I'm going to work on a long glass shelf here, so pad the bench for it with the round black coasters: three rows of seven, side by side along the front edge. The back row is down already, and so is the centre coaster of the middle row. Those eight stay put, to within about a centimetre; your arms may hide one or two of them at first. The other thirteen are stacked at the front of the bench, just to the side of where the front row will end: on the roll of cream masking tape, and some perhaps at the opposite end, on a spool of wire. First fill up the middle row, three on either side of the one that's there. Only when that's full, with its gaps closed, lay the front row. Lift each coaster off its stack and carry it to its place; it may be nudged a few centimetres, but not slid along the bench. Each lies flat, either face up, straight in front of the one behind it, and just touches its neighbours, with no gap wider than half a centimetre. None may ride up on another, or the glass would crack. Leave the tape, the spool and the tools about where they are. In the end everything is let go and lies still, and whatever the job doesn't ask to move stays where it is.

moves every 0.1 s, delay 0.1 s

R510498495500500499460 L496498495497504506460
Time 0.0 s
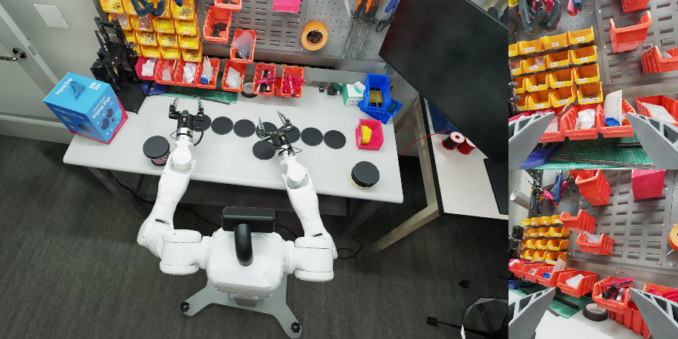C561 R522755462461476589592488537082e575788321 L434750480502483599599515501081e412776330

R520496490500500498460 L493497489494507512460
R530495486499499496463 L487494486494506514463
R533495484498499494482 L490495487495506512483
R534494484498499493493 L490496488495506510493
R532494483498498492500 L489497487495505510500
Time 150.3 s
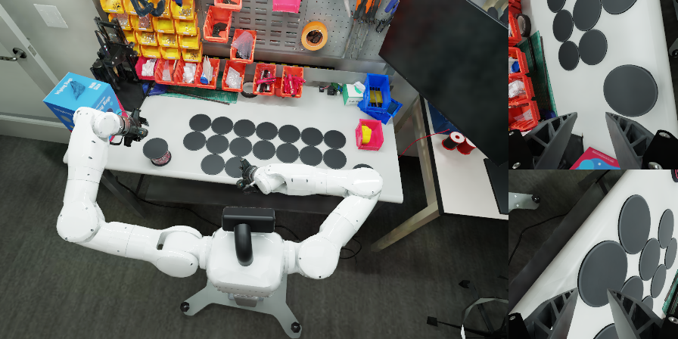C561 R498789409462579548452438562031e599715352 L396747432519585550470553421031e385704317

R535488507
R535492507499502499500
R536495507
R536497507499502499500
R537498507498503499500
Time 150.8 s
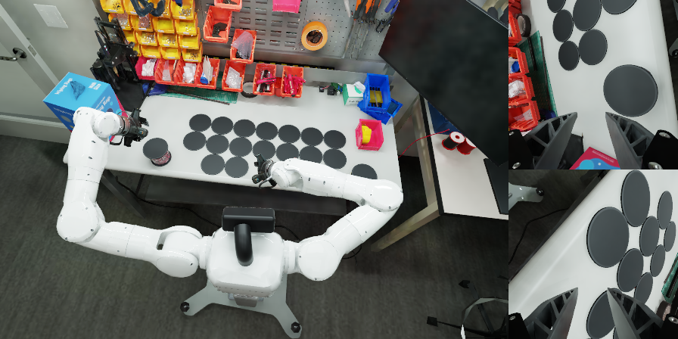C561 R517786411464580547452441565031e610712339 L396747432519585550470553421031e385704317

R537498507497504499500
R537498509497504498500
R536498509496504498500
R537497508496505498500
R537497508496506498500
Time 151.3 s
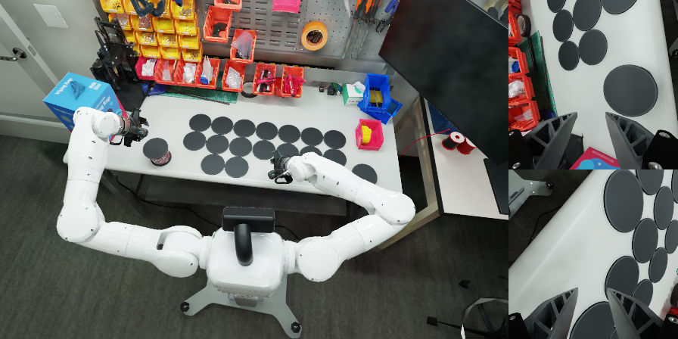C561 R533785414469584544454446571031e615713331 L396747432519585550470553421031e385704317

R536498508495506498500e506506490
R536498508494506497500e505506492
R535498508495506498500
R535498508495505498500
R537498508494506497500
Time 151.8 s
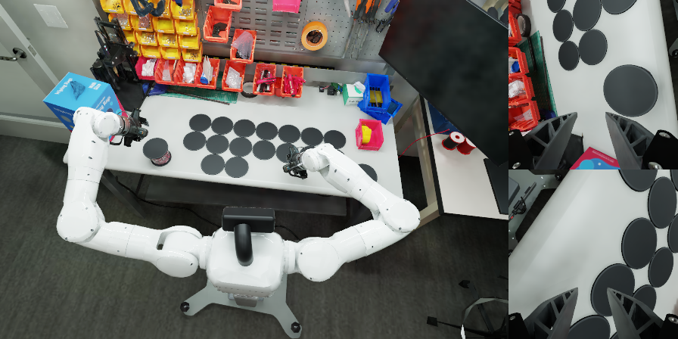C561 R551785416477590537459456580031e617714327 L396747432519585550470553421031e385704317

R536497509494507497500
R535498508494506497500
R536498507494506497500
R535498508494506497500
R535498508494506497500
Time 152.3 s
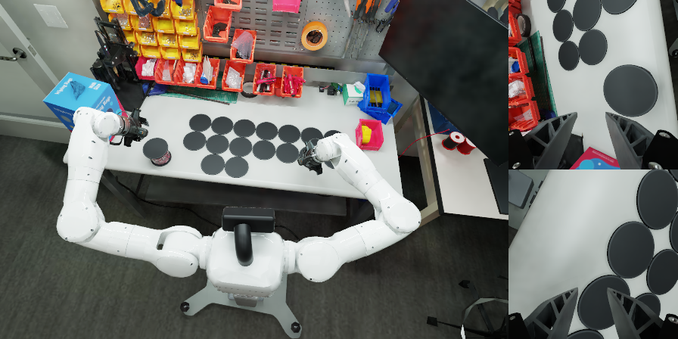C561 R570784418485595529467468589031e617713328 L396747432519585550470553421031e385704317

R536498508494506497500
R535498507495506497500
R535499507495506497500
R536499507495506497500
R535499508495505498500
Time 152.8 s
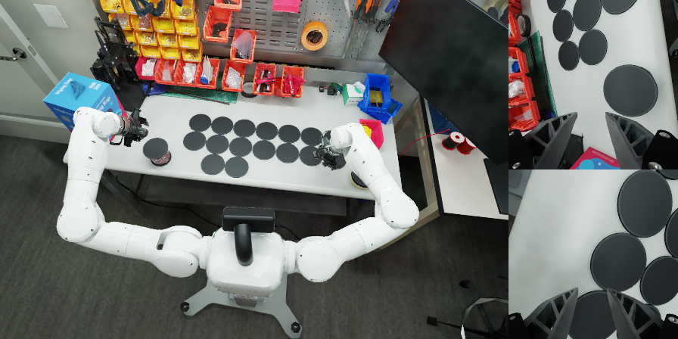C561 R588783421493598520475479594031e615712331 L396747432519585550470553421031e385704317

R535499508495505498500
R536500507495505498500
R535501506495504498500
R536502506496504498500
R536502507497504498500e490492512
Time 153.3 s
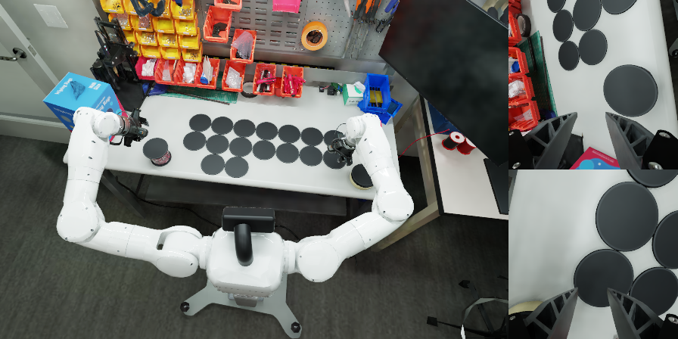C561 R606782424497599513481487597031e612710336 L396747432519585550470553421031e385704317

R535502506497503498500e489492513
R535500507498502498500
R530502506
R525505503499502499500
R519505502
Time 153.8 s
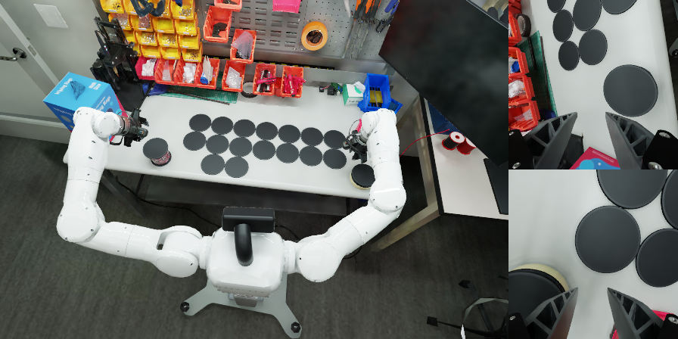C561 R621783426499599510484490598031e608709341 L396747432519585550470553421031e385704317

R514503502
R509503501e492495508
R506505501e492495507
R509504501
R507505501
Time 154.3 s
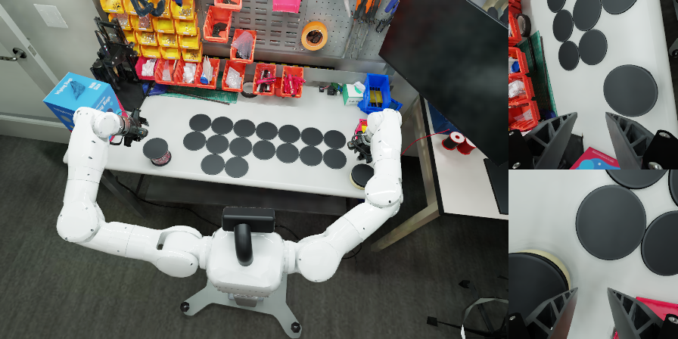C561 R626785427499600509484491598031e606708343 L396747432519585550470553421031e385704317

R505506501
R505507501
R505507501e493500507
R502505501e494499506
R504501500
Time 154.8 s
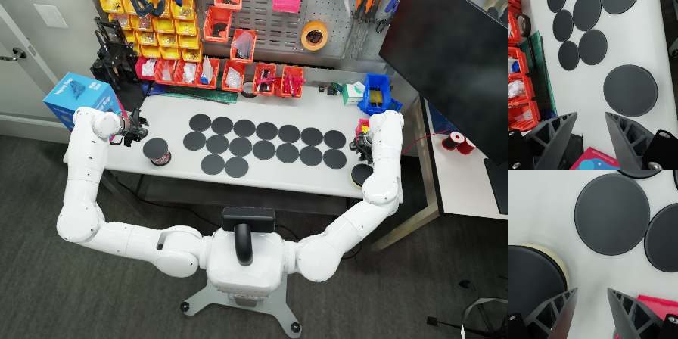C561 R628788427499600509484491598031e605709344 L396747432519585550470553421031e385704317

hold
hold
hold
hold
R499503497
R499506495
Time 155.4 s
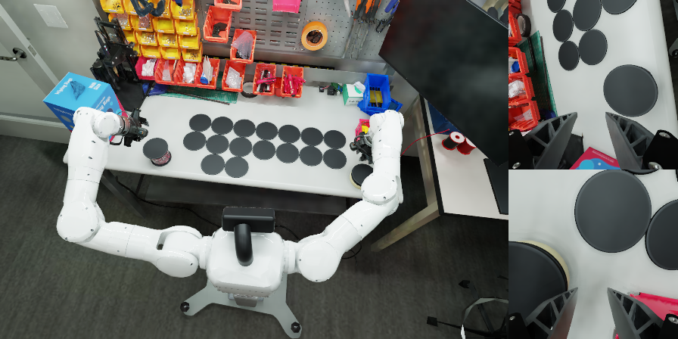C561 R629788426499600509484491598031e606708344 L396747432519585550470553421031e385704317

R500504494
R501501494
R501500491
R502500489e506492490
R502500487e506492489
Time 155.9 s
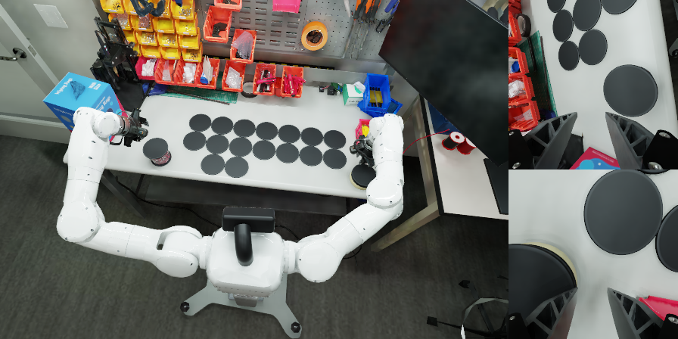C561 R628789423499600510484490598031e608708340 L396747432519585550470553421031e385704317

R504499486
R504500486
R503500487
R501493491506500502500
R500486496513500503500
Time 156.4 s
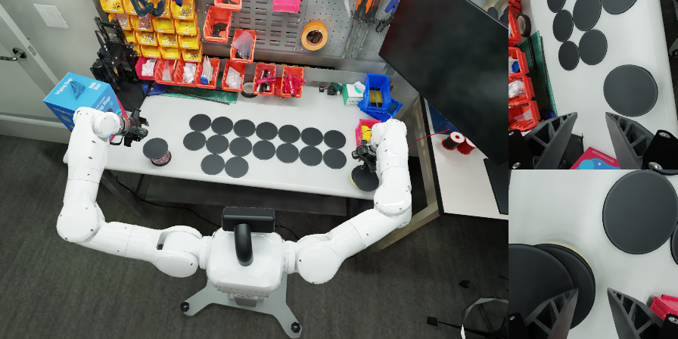C561 R630788417499599512484488598031e613707330 L396747432519585550470553421031e385704317

R501486488514501504500
R501490477511500503500
R502492471513500504500
R501492469516500505500
R500491469519500506500
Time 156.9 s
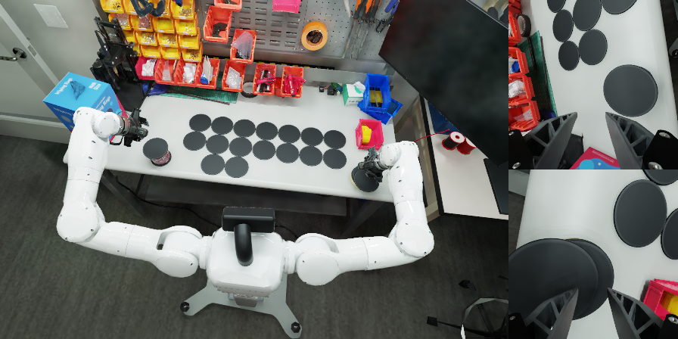C561 R633784405497594534485466593031e620722304 L396747432519585550470553421031e385704317

R499489472522499506500
R501488472522500506500
R503489469521501506500
R505495469518501504500e472534449
R507503468514501503500e473518450
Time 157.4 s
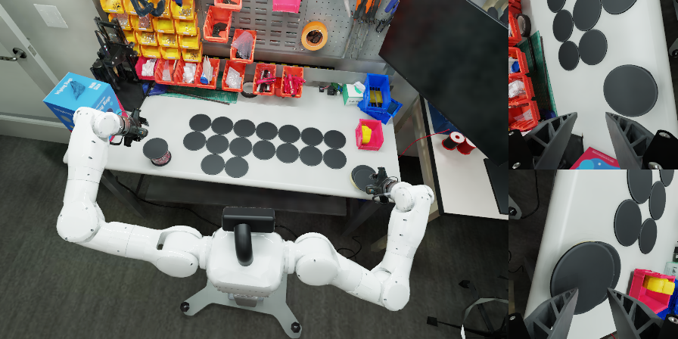C561 R634779391490576565487434574031e613754279 L396747432519585550470553421031e385704317

R505517476507501502500
R502525489504501502500
R497522504e496501494
R496517511e503496501
R497514512
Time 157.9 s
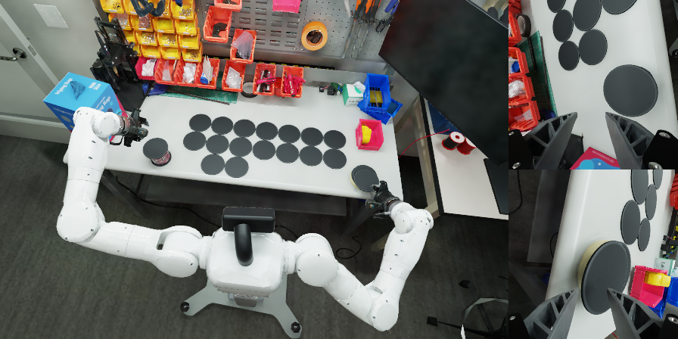C561 R635788387489570570488429569031e605759268 L396747432519585550470553421031e385704317

R497511511
R498504507500500500494
R499501503500500500494
R500489501500500500490
R500477501500500500493
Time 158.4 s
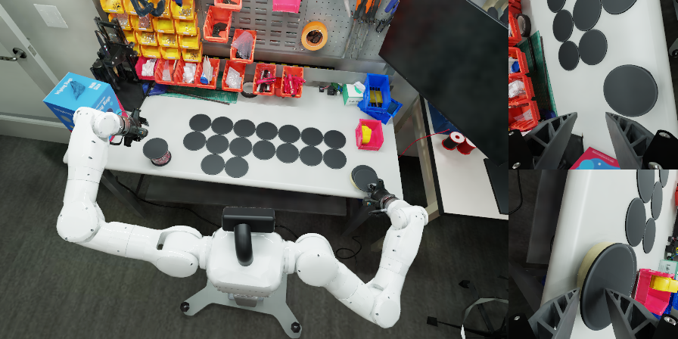C561 R634790390489571569489430570024e608757270 L396747432519585550470553421031e385704317

R501469505501500500490
R500469507501500499493
R499472510500501499491e512482506
R498474512500500500494e513480507
R497482511500499499487
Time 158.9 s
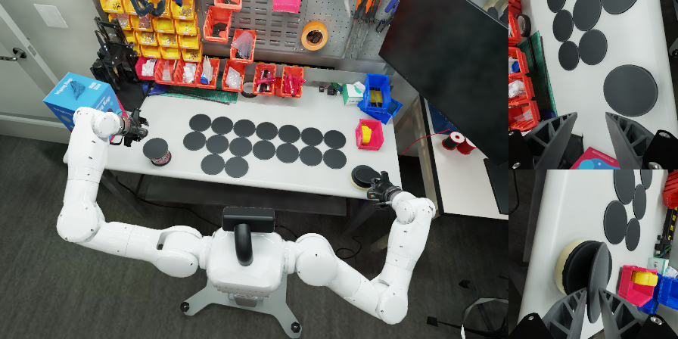C561 R633776394488571570489429570010e612752273 L396747432519585550470553421031e385704317

R500487510500500499490
R500488506500501500495
R500487502
R500483500
R500477501e505486501
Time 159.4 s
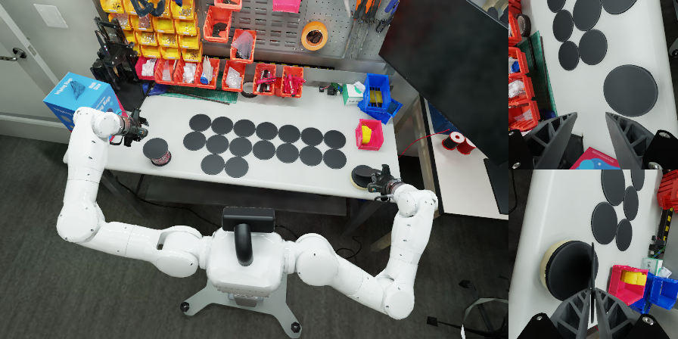C561 R633770396489571569489430571004e615748276 L396747432519585550470553421031e385704317

R501483501e504488500
R502494500
hold
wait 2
R486499501
R470500503500499500497
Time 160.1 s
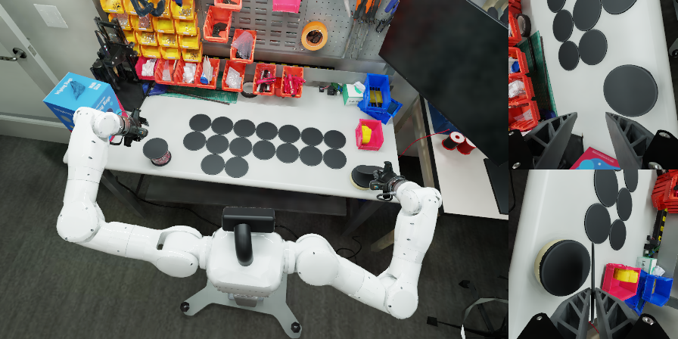C561 R632766396490571570490429570004e616745276 L396747432519585550470553421031e385704317

R465500503
R465502503500496500497
R463501503500496500497e501491495
R462502503500496500497e502489496
R462502503500495499497
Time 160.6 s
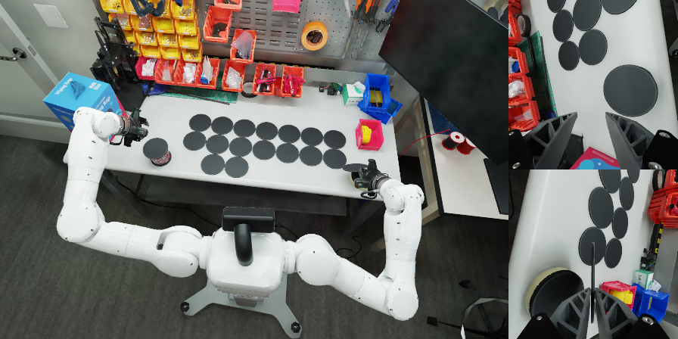C561 R614766399486571569486429569004e616744275 L396747432519585550470553421031e385704317

R462502504500494500497
R462502504500494500497
R462502505500493500497
R461503506500492500497
R463503506499493500497e507485510
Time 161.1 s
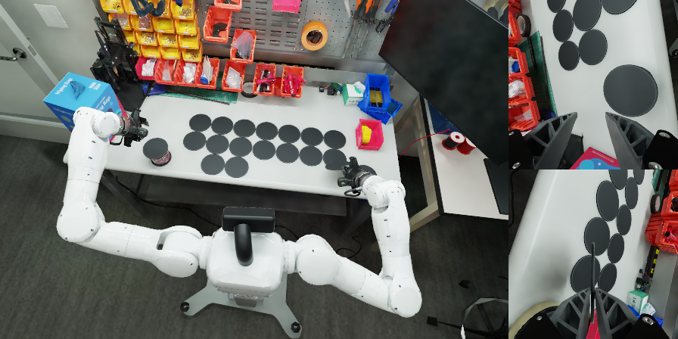C561 R596766402479570568479429567004e618740277 L396747432519585550470553421031e385704317

R463504506499493500497e507483512
R462504507500492499497
R463504507500493500497
R462505505499493500497
R462505505499492500497
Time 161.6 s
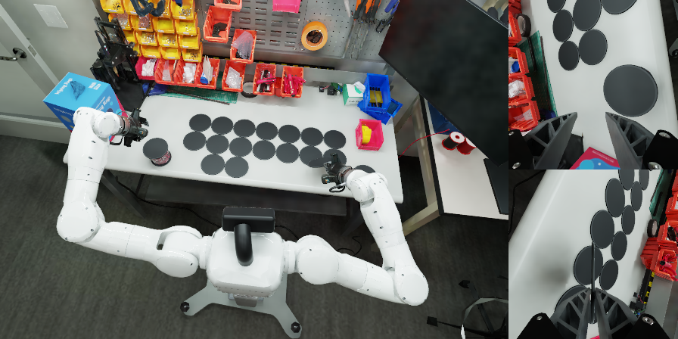C561 R579768406472571565472429565004e621734284 L396747432519585550470553421031e385704317

R462505505500492500497
R463505503500493500497
R461505501500493499497
R462505500500493499497
R462505499499493500497
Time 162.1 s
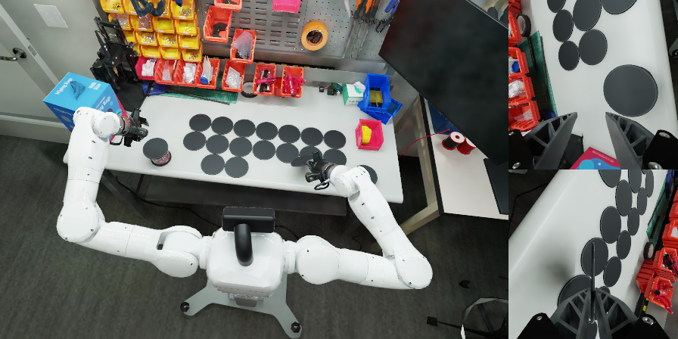C561 R561769409465570561464429560004e623728294 L396747432519585550470553421031e385704317

R462505498499494500496
R462504497500494500497
R462506496500494500497
R462508496499495500497
R463509496499496500497
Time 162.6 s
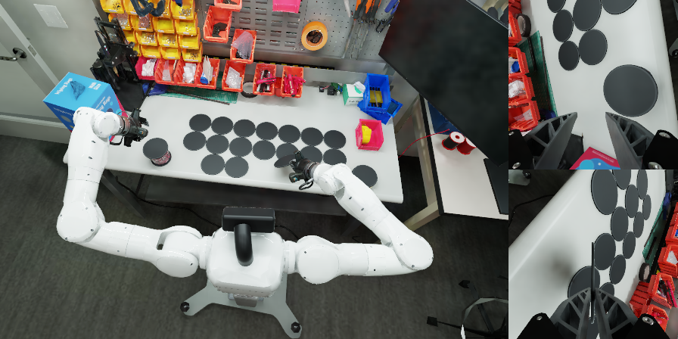C561 R543771409459570558459429557004e623721306 L396747432519585550470553421031e385704317

R463511496500497499497
R463514496
R464515496499497500497e491497532
R467517497e490501531
R469517499
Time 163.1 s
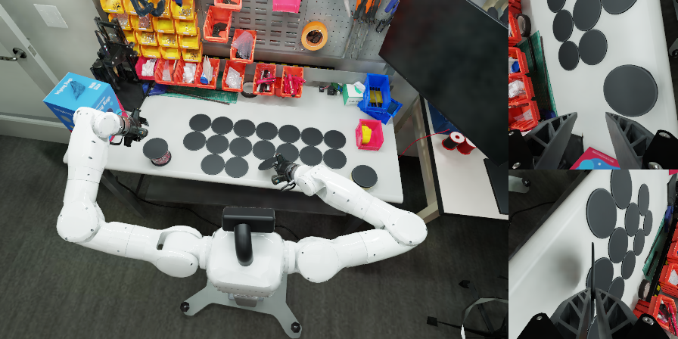C561 R526777409457571557457429556004e620717320 L396747432519585550470553421031e385704317

R477514499
R486510499
R495509499500500500514
R500510497500500500509
R504512494499500500515
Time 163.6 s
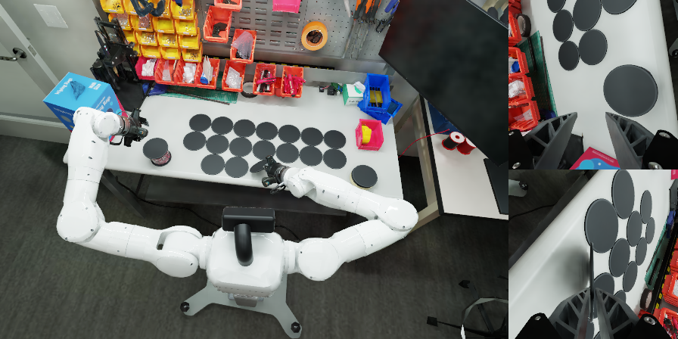C561 R520782409457570557457429556013e617717327 L396747432519585550470553421031e385704317

R505515492499500500509
R505518492500500500516
R504521492500500500512
R503515494499500500507
R502514495
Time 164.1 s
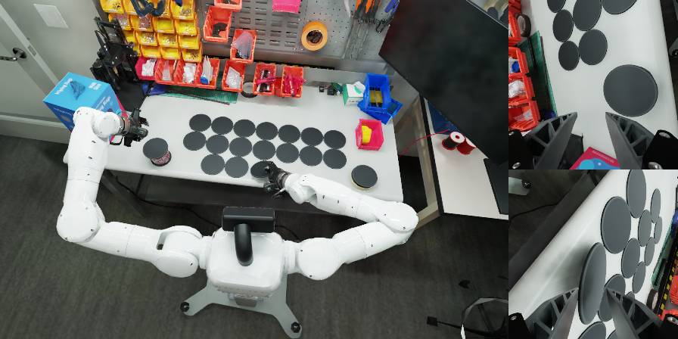C561 R522790407457571557457429556031e618720326 L396747432519585550470553421031e385704317

R502513496
R503515496
R502511497
R502508497
R503507497
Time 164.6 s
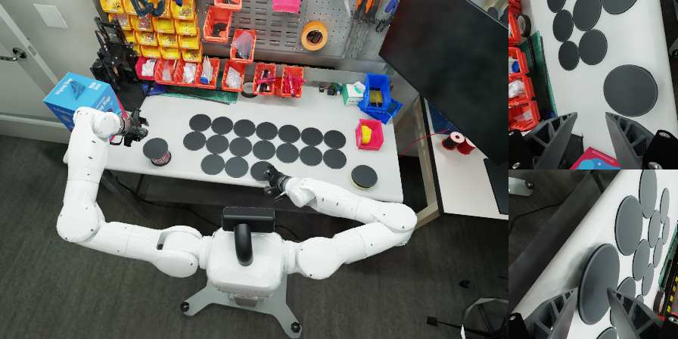C561 R522795405457571556457429556031e618721326 L396747432519585550470553421031e385704317

R502506497
R503504495496500497500
R504502493492500494500
R504500495492500493500
R502499499496500496500
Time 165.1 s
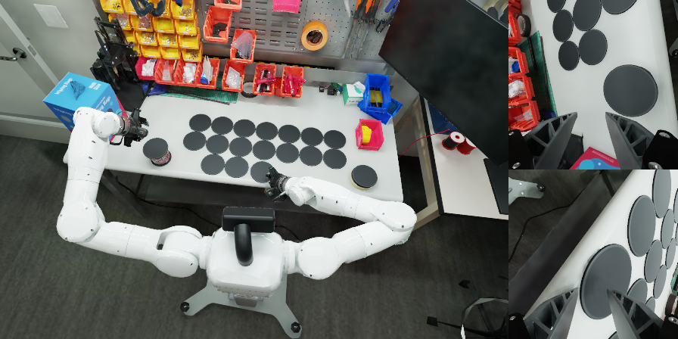C561 R524797403462578550453438562031e618720327 L396747432519585550470553421031e385704317

hold
hold
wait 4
R503498501
R506495502
R504498503
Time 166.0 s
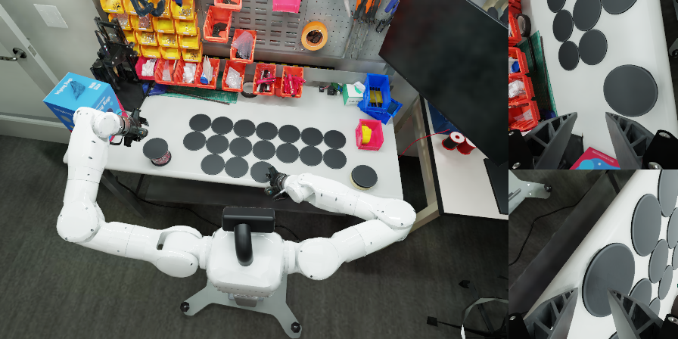C561 R525796403463579549452439563031e617719328 L396747432519585550470553421031e385704317

R500502503
R498503502
R499503500
R498502501
R497502502
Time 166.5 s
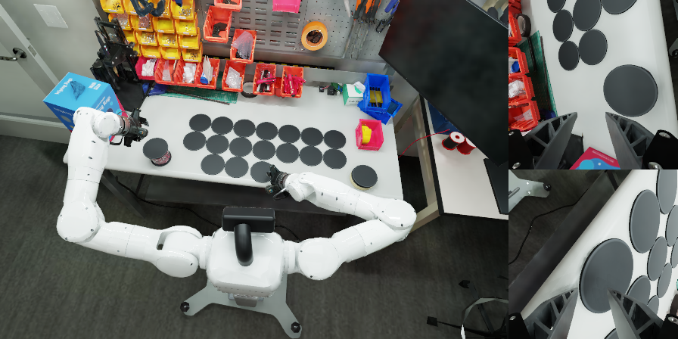C561 R525796404463579549452438563031e617718328 L396747432519585550470553421031e385704317

R496502503
R496501504
R496501504
R496500504
R496501503
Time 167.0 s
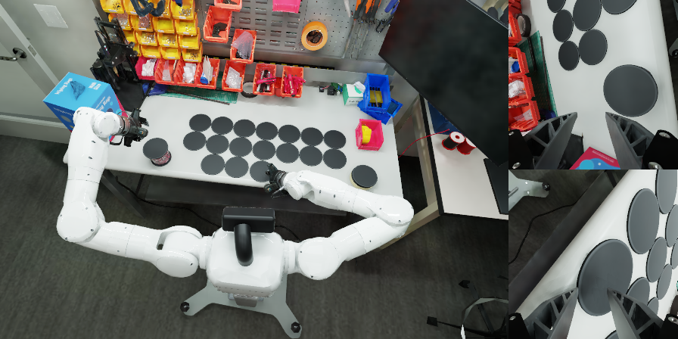C561 R524796406463579549452439563031e616718331 L396747432519585550470553421031e385704317

R496501503
R498501502
hold
R502496497
R504492494
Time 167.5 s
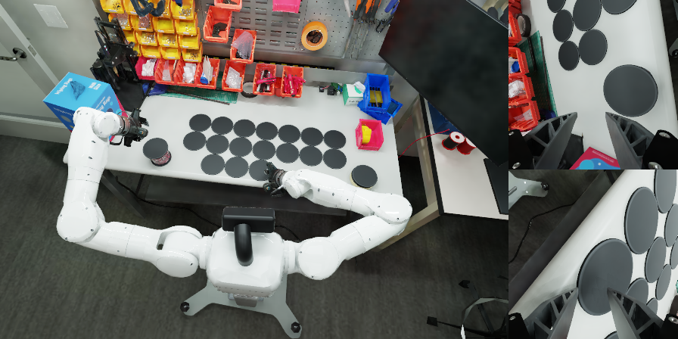C561 R523796407463579549452439563031e616718331 L396747432519585550470553421031e385704317

R508483497
R510477501
R521479506
R530484508
R535488510500501500500
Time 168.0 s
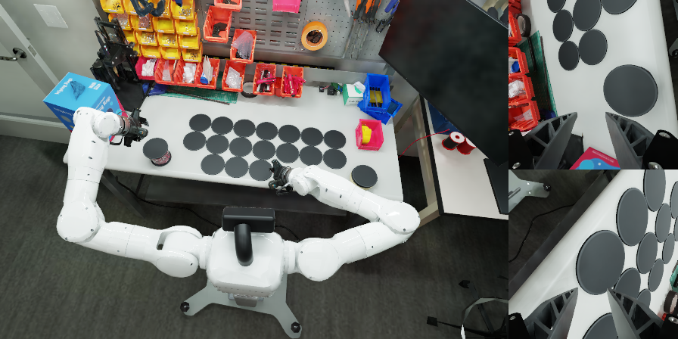C561 R531788407462579548452439563031e619717324 L396747432519585550470553421031e385704317

R536492511498503499500
R536495511497504498500
R535496510497504498500
R536497510497504498500
R537497510496505498500
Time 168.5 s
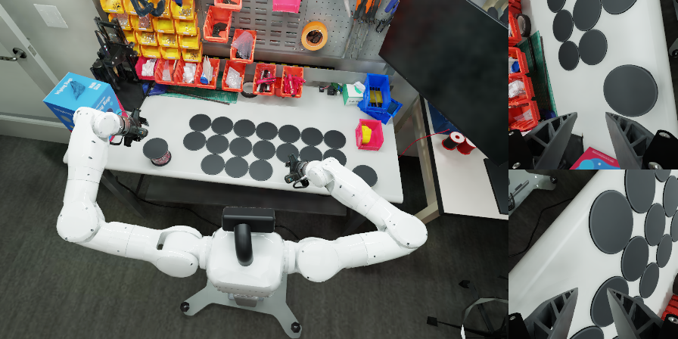C561 R549786411467583546453444568031e621718316 L396747432519585550470553421031e385704317

R536497510495506498500
R536497510494507497500
R537498510493507497500
R534498510494506497500
R535498511493507497500
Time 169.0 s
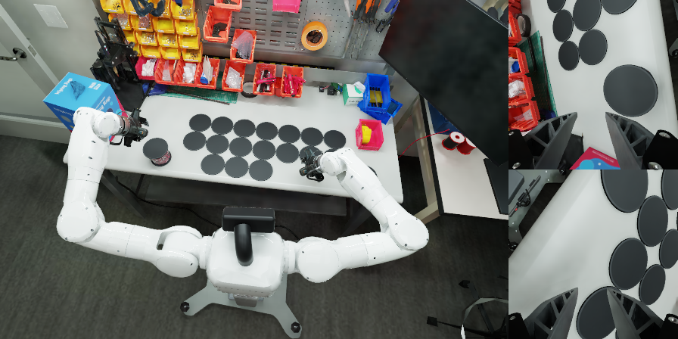C561 R567785414476589539459455579031e621718316 L396747432519585550470553421031e385704317

R535498510492507496500e497501511
R535497511493507496500e496501512
R534500509493507497500
R536501508492508496500
R535500509492508496500
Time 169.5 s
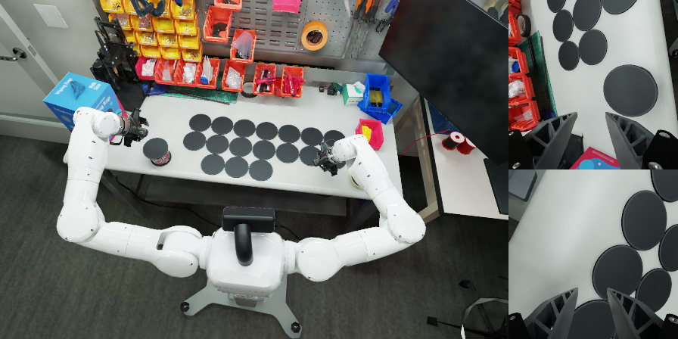C561 R586785418486595528468469590031e619716322 L396747432519585550470553421031e385704317

R534499509493507497500
R536500509493507497500
R536500509493507496500
R536501509494506496500
R536502508494505497500
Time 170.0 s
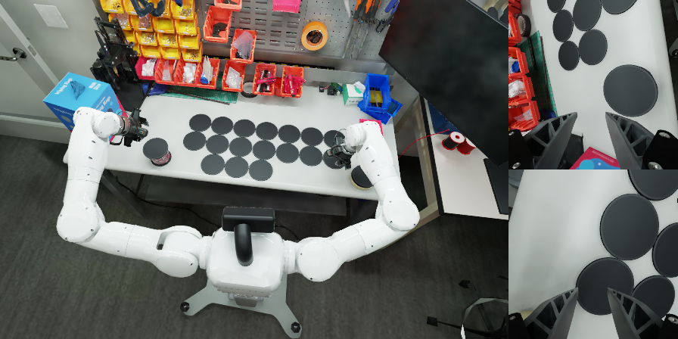C561 R605783422495598517478483596031e615713331 L396747432519585550470553421031e385704317

R536503507494505498500
R536503508495504498500e487491518
R535504507496504498500e487492517
R533502506497503497500
R524502505498502498500
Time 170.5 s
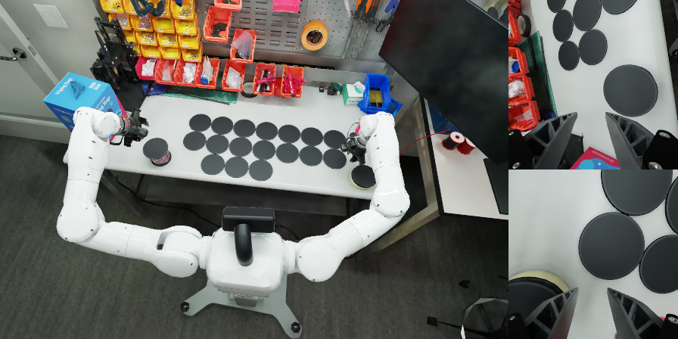C561 R620784425498599510483489598031e610711338 L396747432519585550470553421031e385704317

R518506503
R515507502
R513507501
R510506501e493496507
R508506501e493495507
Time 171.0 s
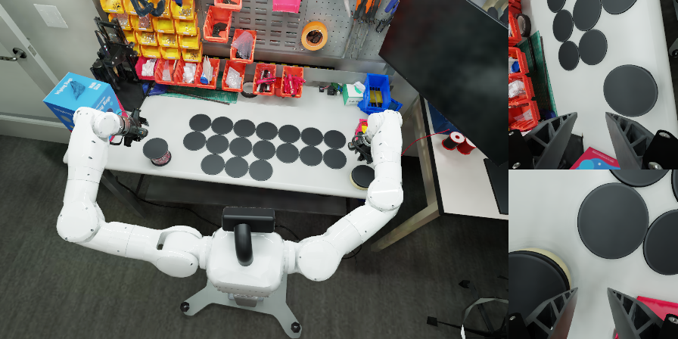C561 R626786426498600509484490598031e607711342 L396747432519585550470553421031e385704317

R512503500
R507502500
R504505500
R503508500
R503509500
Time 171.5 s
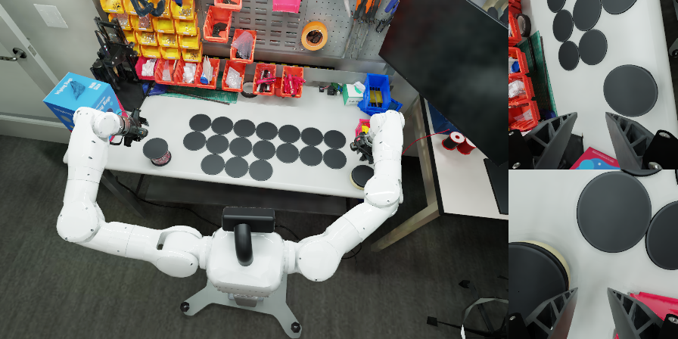C561 R629787427499600509484490598031e606710344 L396747432519585550470553421031e385704317

R502506499e496498504
R501503499e496497503
R503500499
hold
hold
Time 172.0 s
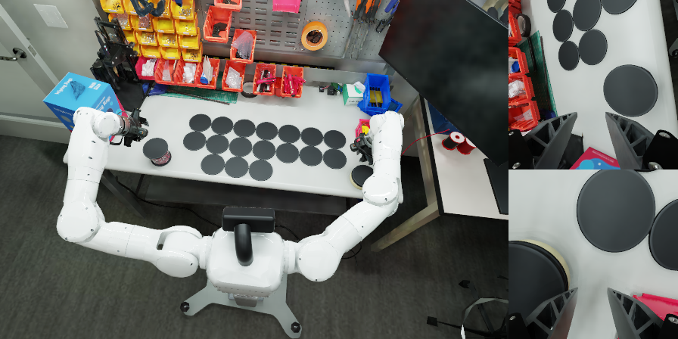C561 R629788426499600509484491598031e606710344 L396747432519585550470553421031e385704317

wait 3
R501504497
R501507494
R501505492
R501502493
R502500492
R502500489
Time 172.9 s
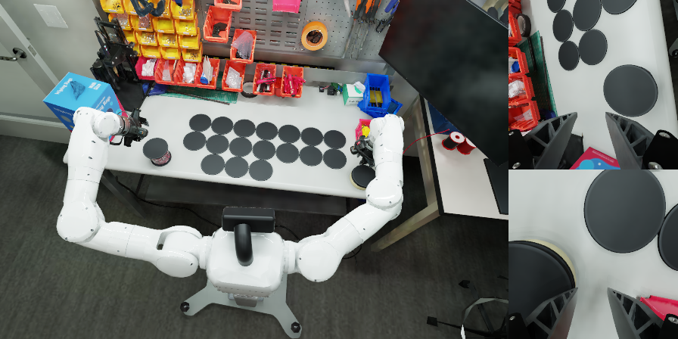C561 R630790423499600509484491598031e608709341 L396747432519585550470553421031e385704317

R502500488e505492490
R502501488e505491490
R504500487
R503500487
R501493492506501502500
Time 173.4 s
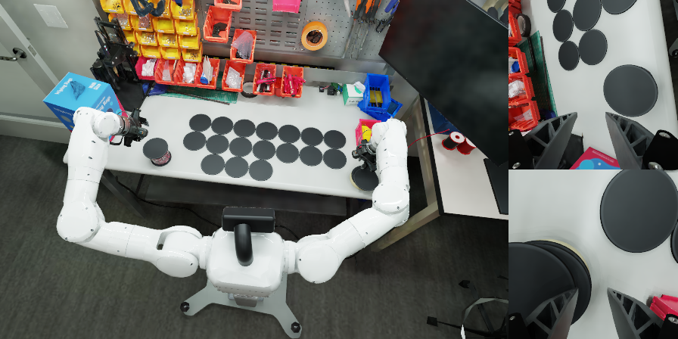C561 R631790418499600509484491598031e613708332 L396747432519585550470553421031e385704317

R500487496513501503500
R502487487513500503500
R501491476511499503500
R502493470513500504500
R502493468516500505500
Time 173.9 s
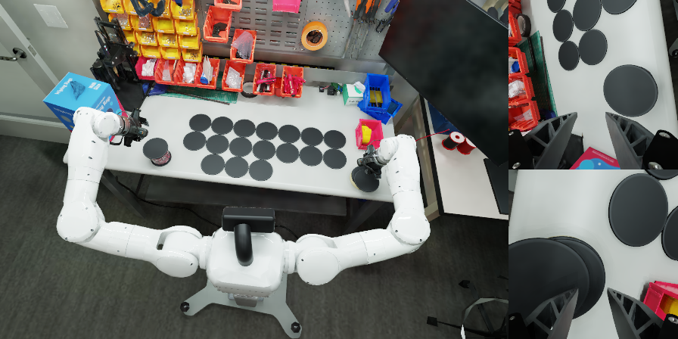C561 R633785409497596529484471594031e620718310 L396747432519585550470553421031e385704317

R501492469519500506500
R500490470521500506500
R501489469521500506500
R504490468520500505500
R506496468517501504500e472534450
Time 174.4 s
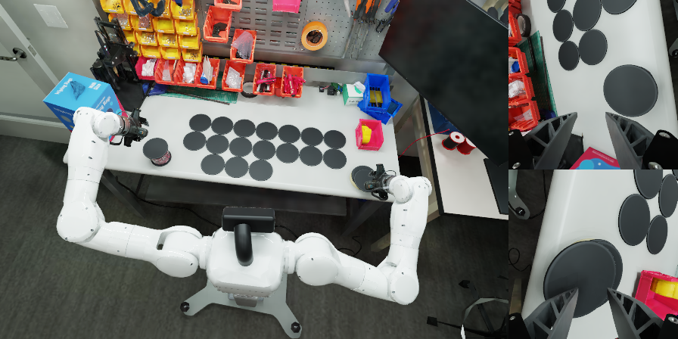C561 R635782393490580559486440579031e616747281 L396747432519585550470553421031e385704317

R507502468514501503500e472520452
R505517477507501502500
R503526489503502501500
R497523503
R495517511
